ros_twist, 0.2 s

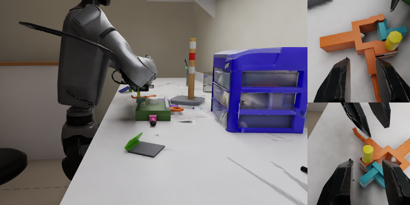R 160 134 61, -10 87 -48, 99 10 -2, 28. L 167 207 49, 51 -54 -67, -79 -61 -10, 25. Camera 85 -795 208, 14 97 -21, 99 -14 0

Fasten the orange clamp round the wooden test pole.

right_twist: {linear: {x: 0.000, y: -0.003, z: 0.001}, angular: {x: 0.00, y: 0.00, z: 0.00}}
right_gripper: {position: 0.028}
left_twist: {linear: {x: -0.027, y: 0.013, z: -0.003}, angular: {x: -0.20, y: 0.01, z: 0.15}}
left_gripper: {position: 0.026}
